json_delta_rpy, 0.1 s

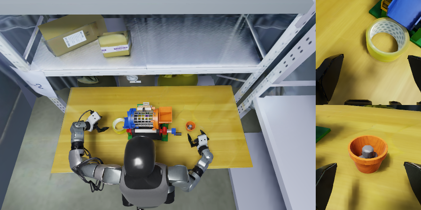R 272 -293 57, 92 28 -27, 29 -96 -1, 80. L 312 265 124, 44 -61 -66, -81 -59 0, 80. Camera -82 -38 1116, 46 -2 -89, 0 -100 2

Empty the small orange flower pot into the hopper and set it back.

{"right": {"position": {"x": 0.4, "y": 0.0, "z": -2.2}, "grip": 0.99}}
